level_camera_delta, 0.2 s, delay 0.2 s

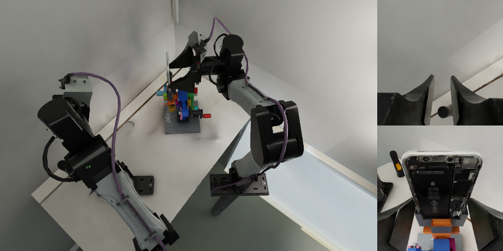R -48 562 478, -100 -1 -8, -8 -1 100, 76. L -332 530 315, -55 30 78, 79 51 35, 23. Camera 837, 1 88 47, 100 -1 0

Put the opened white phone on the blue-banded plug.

R500500500500500500511 L500500500500500500501
